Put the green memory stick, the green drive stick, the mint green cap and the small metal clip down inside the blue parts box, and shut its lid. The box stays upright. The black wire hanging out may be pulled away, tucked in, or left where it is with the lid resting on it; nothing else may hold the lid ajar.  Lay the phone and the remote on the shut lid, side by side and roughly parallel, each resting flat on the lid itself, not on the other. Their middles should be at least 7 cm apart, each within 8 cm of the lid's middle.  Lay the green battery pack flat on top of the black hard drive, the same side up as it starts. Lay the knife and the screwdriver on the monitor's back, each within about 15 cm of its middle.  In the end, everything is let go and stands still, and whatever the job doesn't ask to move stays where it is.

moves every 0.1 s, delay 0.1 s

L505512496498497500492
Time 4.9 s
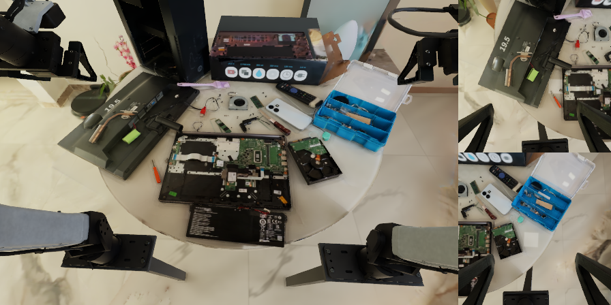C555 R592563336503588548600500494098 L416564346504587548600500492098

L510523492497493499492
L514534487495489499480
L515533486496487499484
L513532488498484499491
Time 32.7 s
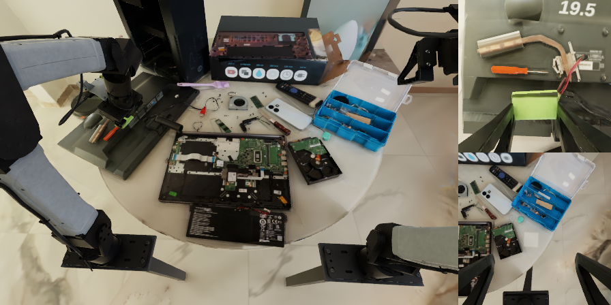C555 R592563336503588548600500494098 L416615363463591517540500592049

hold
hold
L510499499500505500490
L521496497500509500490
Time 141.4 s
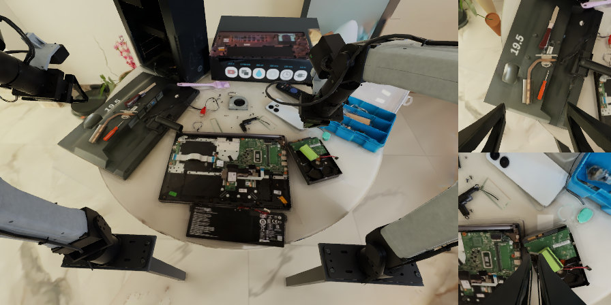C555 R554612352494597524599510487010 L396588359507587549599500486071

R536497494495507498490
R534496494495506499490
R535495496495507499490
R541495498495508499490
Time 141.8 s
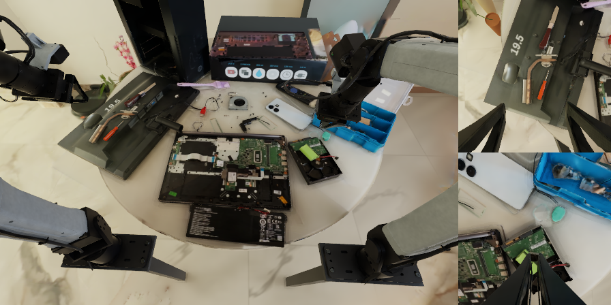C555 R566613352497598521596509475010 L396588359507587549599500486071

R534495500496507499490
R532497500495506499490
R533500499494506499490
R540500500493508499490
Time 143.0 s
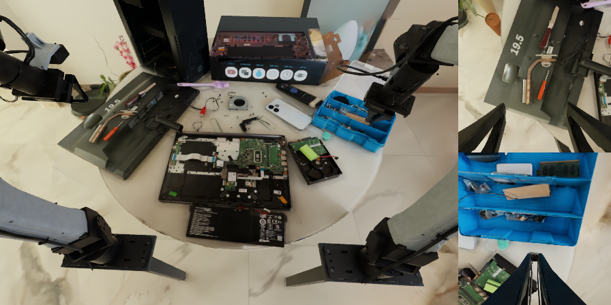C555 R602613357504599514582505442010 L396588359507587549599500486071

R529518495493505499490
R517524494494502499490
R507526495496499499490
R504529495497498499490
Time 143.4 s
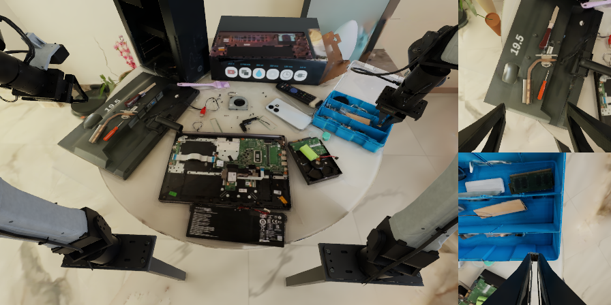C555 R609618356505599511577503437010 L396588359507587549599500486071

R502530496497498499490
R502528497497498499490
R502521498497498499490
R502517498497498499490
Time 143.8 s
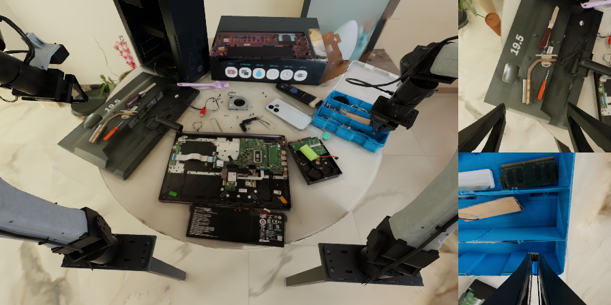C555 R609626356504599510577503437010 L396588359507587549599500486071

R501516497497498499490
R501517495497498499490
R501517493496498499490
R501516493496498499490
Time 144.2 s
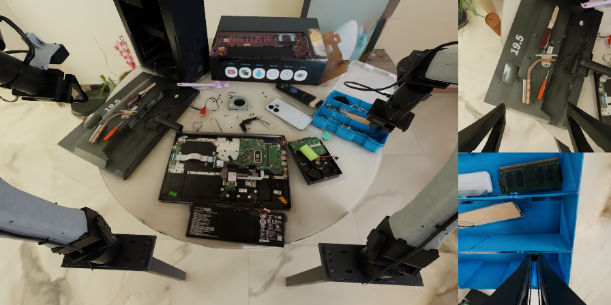C555 R609629356505599511577503437010 L396588359507587549599500486071

R501515494496498499490
R501516494496498499490
R501513493496498499490
R501511493496498499490
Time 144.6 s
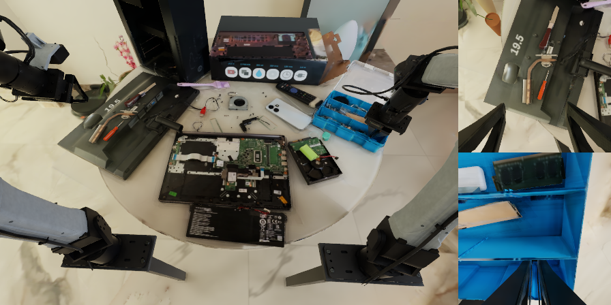C555 R610632357505599511577503437010 L396588359507587549599500486071

R501508493496498499490
R501507493495498499490
R500507492495498499490
R500507492495498499490
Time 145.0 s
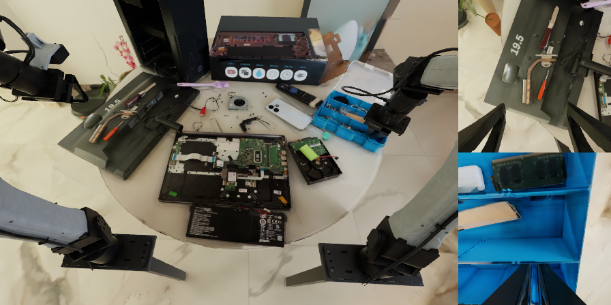C555 R610632357505599511577503437010 L396588359507587549599500486071

R501505493496498500490
R501503494497499500490
R500502496
R499501497
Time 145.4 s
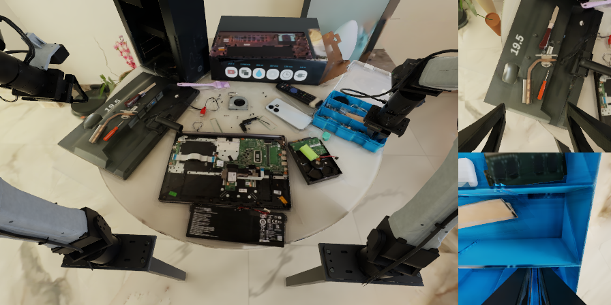C555 R610633356506599509578501438010 L396588359507587549599500486071

R499501497
R499500498
R499500498
hold
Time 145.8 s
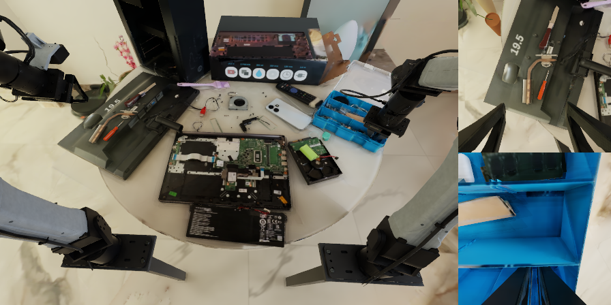C555 R610633355506599508578501438010 L396588359507587549599500486071

hold
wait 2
R499500501500500500514
R499500501500500500510
R500499501500500500508
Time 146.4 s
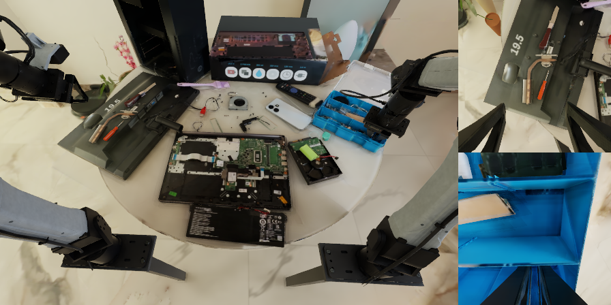C555 R610634355506600508578500438021 L396588359507587549599500486071

hold
hold
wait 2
R500489502
R500479502
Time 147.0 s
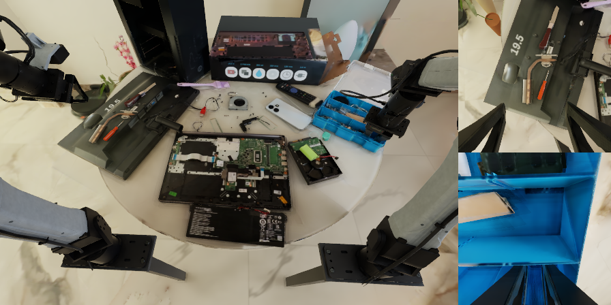C555 R610634354505600507578500438020 L396588359507587549599500486071

R501461503
R501447503
R483442503503501499509
R464443502503502499509
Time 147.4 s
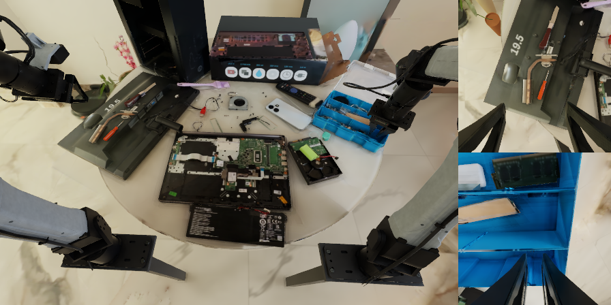C555 R610624356505600507578500438023 L396588359507587549599500486071

R451459500503503499518
R449474501503505499514
R455485500503507499507
R472490499502508498500
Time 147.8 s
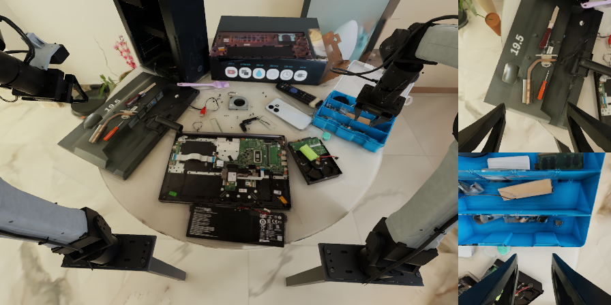C555 R593616358505600508579501439042 L396588359507587549599500486071

R474497500503508498510
R473504501503508498510
R473507502504507498505
R477510506505505498500
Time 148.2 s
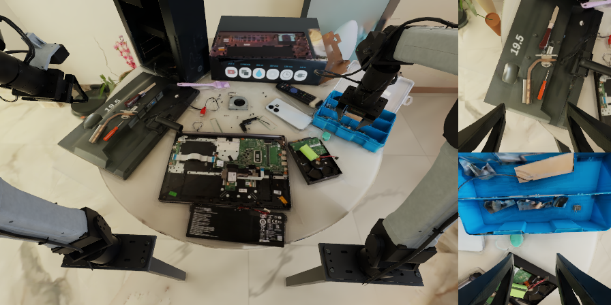C555 R583618358507600506577499437051 L396588359507587549599500486071

R485513508505505499500
R492514509505505499500
R494515508504504499500
R494513507503503498500
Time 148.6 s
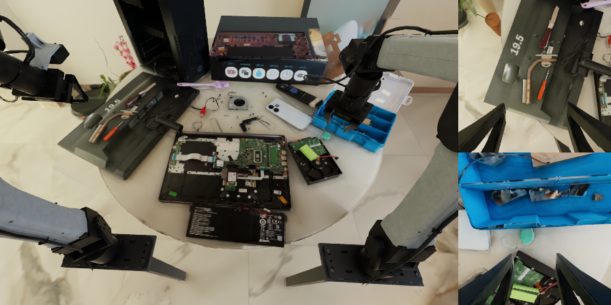C555 R579622359507599508576500435051 L396588359507587549599500486071

R496512506503503498500
R497510506503502499500
R499510505502502499500
R498510505
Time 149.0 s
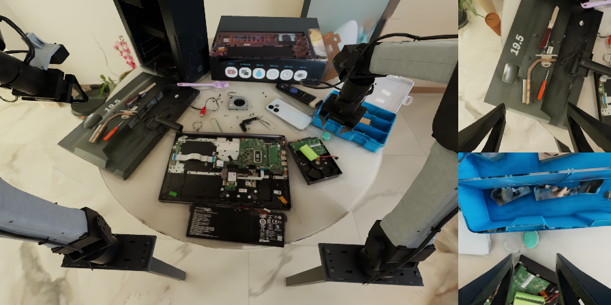C555 R578625359507599509575500434051 L396588359507587549599500486071

R498510504
R497510503
R498507502
R499505503
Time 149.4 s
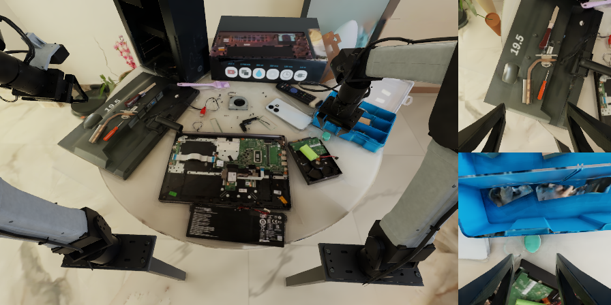C555 R577628360507599509575500434051 L396588359507587549599500486071

R500502503
R500502502
R500502502
R500502502
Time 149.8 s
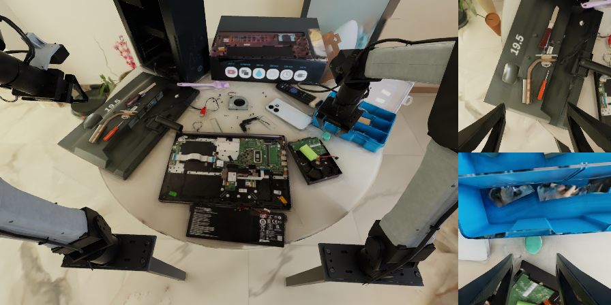C555 R577628360507599509575501434051 L396588359507587549599500486071

hold
hold
hold
hold
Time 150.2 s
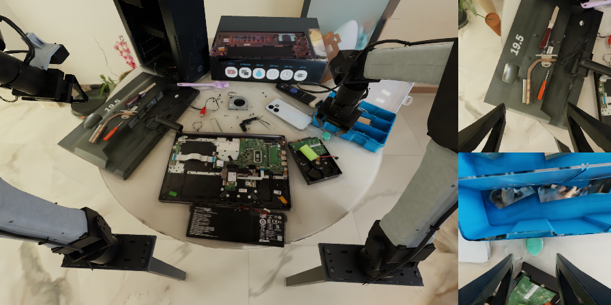C555 R577629361508599510574501433051 L396588359507587549599500486071

hold
R500503499500502500500
R500506499500503500500
R500506499500503500500
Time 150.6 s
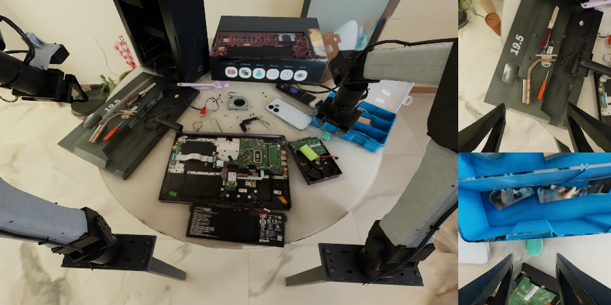C555 R577629360509599510573501432051 L396588359507587549599500486071

R499506501500504500500
R499506502501504500500
R499505502501504500500
R500506501501504500500
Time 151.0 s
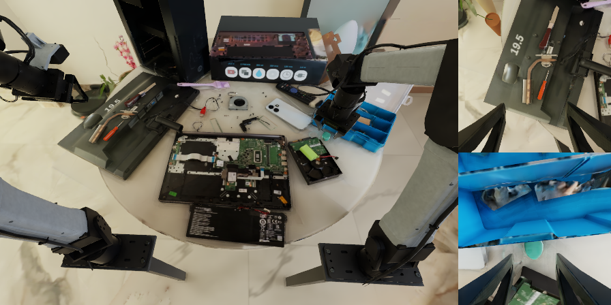C555 R577632360509599509571500429051 L396588359507587549599500486071

R500507501501504499500
R500506501501504499500
R500506501
R500506502
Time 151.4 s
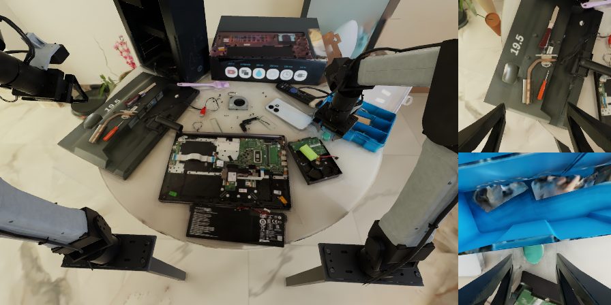C555 R577634360510599509568500427051 L396588359507587549599500486071

R501507501
R501508501
R501508501
R500507502
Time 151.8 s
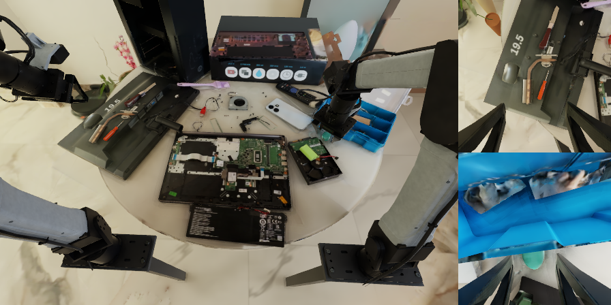C555 R577636360510599509568500426051 L396588359507587549599500486071

R501507502
R500508502
R500500500
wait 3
R500499501500500500460
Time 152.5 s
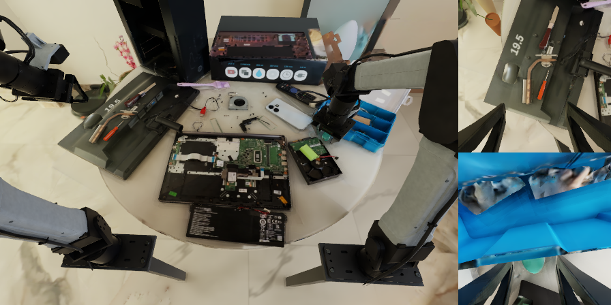C555 R577637360510599509568500426051 L396588359507587549599500486071

R500498501500500500460
R500498500500500500467
R500498500500500500479
R500493500500500500479
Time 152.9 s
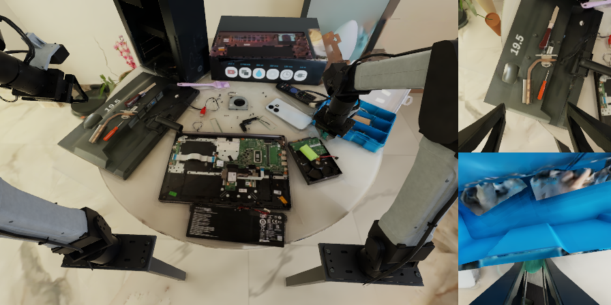C555 R577637360510599510568500426021 L396588359507587549599500486071

R500488500500500500479
R500474500
R500461500
R500449503
R500443503
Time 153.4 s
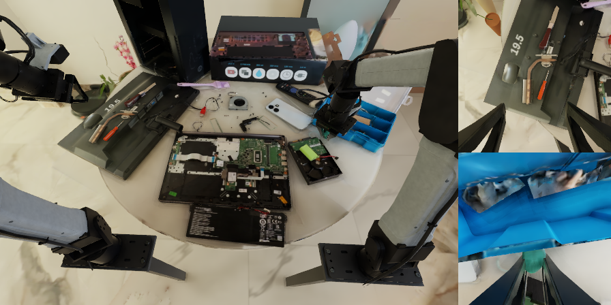C555 R577632360511599508567499426021 L396588359507587549599500486071

R500451500
R500462497
R500476494
R500481496
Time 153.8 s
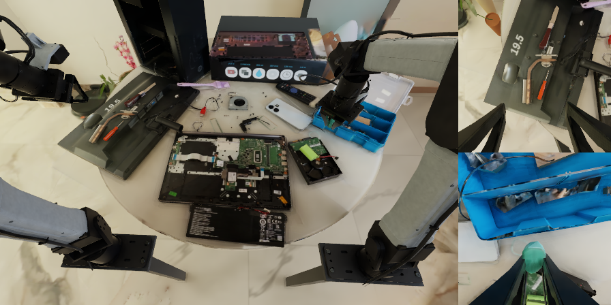C555 R577624361511599508567499426021 L396588359507587549599500486071

R500482499
R500482501503500500490
R500482503504500500490
R500482503504500500490
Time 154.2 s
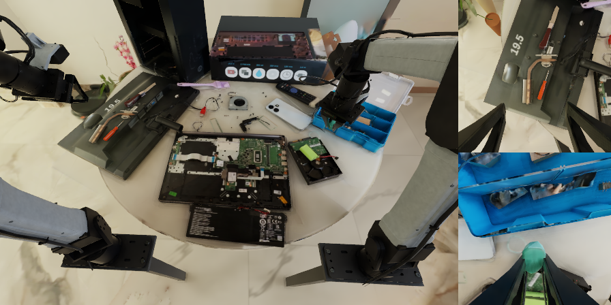C555 R577624360511599506567498426021 L396588359507587549599500486071

R500483504504500500490
R500488503
R500496501
hold
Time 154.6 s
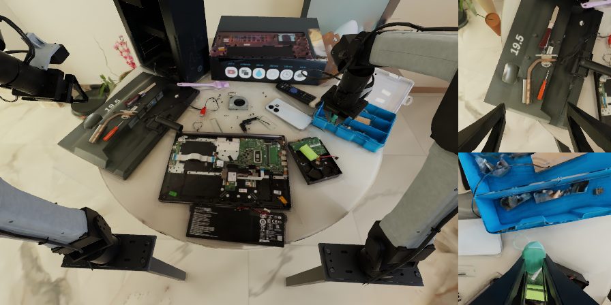C555 R577619361511599511567501426021 L396588359507587549599500486071

R500502499
R500503499
R500502499
R500502499
R500502499
R500502499
R500502499
R500502499
R500502499
R500502499
R500502499
R500502499
R500502500
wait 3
R511494502499499501490
R522488503499497501490
R533483505499495501490
R542481507499494502490
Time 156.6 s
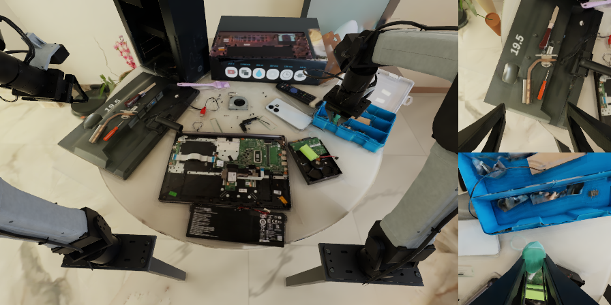C555 R582617361511599510567500426021 L396588359507587549599500486071

R530486505499493502490
R528493504498492503490
R529498504496491503490
R535500506497490504490
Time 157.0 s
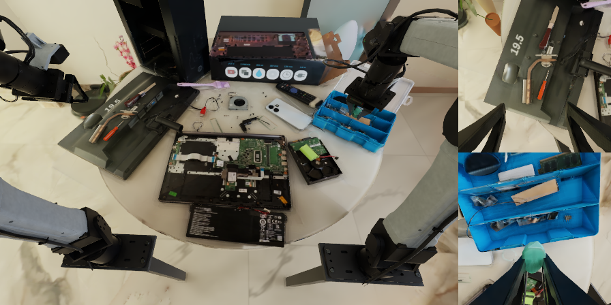C555 R593613362511599510570500428021 L396588359507587549599500486071

R542501507498491503490
R541502506498490503490
R539502508498489503490
R537505509498489504490
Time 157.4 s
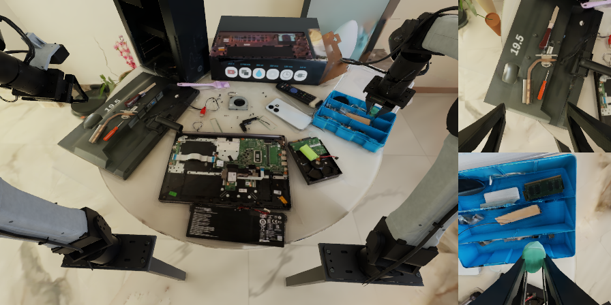C555 R607614364510599509573499431021 L396588359507587549599500486071

R536507507498490504490
R524516504498491504490
R513524503499492504490
R503527504500494503490
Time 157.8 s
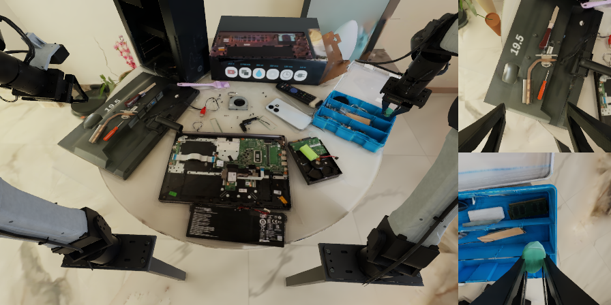C555 R618617364508599507576498435021 L396588359507587549599500486071

R499530504501495503490
R499530505501496503490
R500528506501497503490
R500521507502498502490
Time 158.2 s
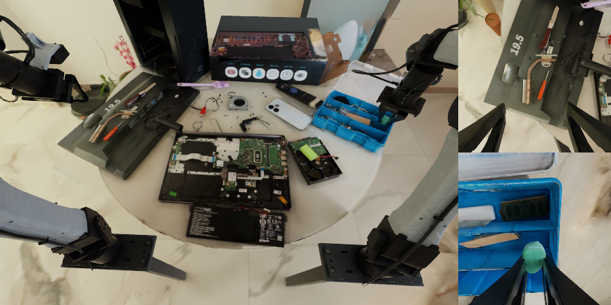C555 R618624364507600506577498437021 L396588359507587549599500486071

R500519506502498502490
R500517505502498502490
R500516505501498502490
R500516504501498502490
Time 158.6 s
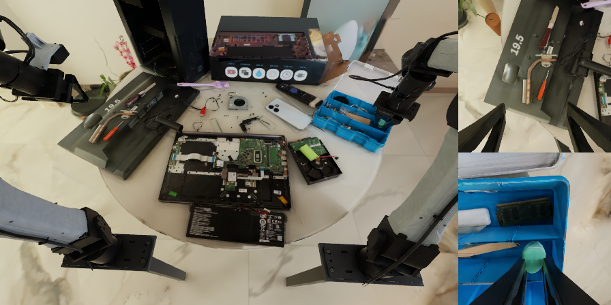C555 R618628364508599507577499437021 L396588359507587549599500486071

R499516504501498503490
R499516502500498503490
R499516503500498503490
R499514503500498503490
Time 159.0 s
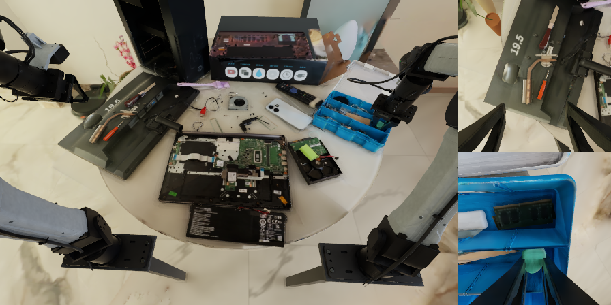C555 R618631365508599507577499437021 L396588359507587549599500486071

R499511502500498503490
R499509501500498503490
R498508501500498503490
R498508501500498503490
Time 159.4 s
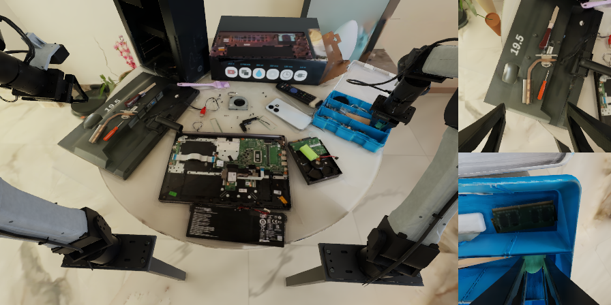C555 R618632365508599508577499437021 L396588359507587549599500486071

R498507501500498503490
R498506501500498502490
R498504500
R499502500
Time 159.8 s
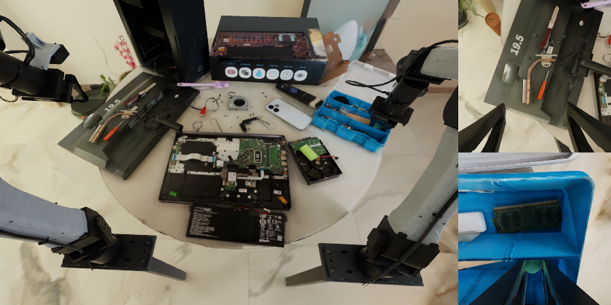C555 R617634365506600508579500438021 L396588359507587549599500486071

hold
hold
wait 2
R500500500500500500514
R500500500500500500510
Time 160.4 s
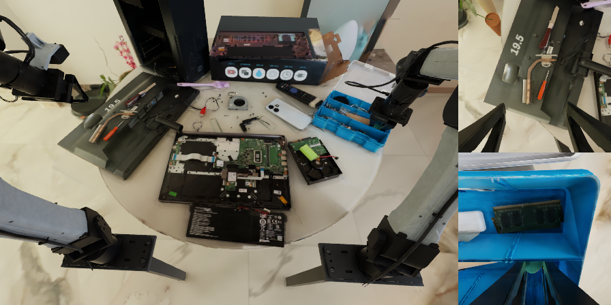C555 R617634365506600508579500439021 L396588359507587549599500486071

R500500500500500500509
hold
hold
hold
